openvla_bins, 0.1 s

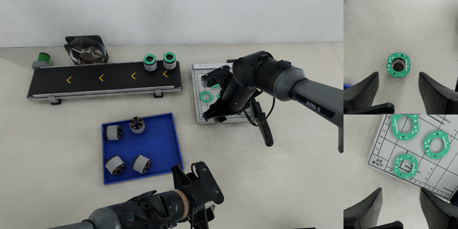R 155 0 612, -2 42 91, 88 -42 21, 53. L 81 201 523, 53 17 83, 40 81 -43, 57. Camera 589, 0 -46 -89

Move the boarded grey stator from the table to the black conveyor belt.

129 123 131 129 129 131 136 128 128 128 128 128 128 148
